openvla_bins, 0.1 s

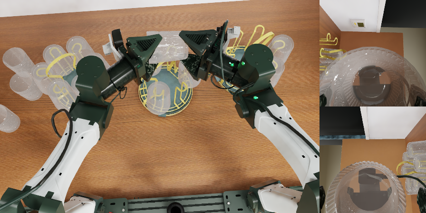R 58 -148 662, -85 -48 21, 3 36 93, 92. L -6 -144 657, 78 -60 20, -2 -34 -94, 77. Camera 903, -2 -34 -94

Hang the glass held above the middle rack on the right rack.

128 128 128 128 128 128 254 128 128 128 128 128 128 99
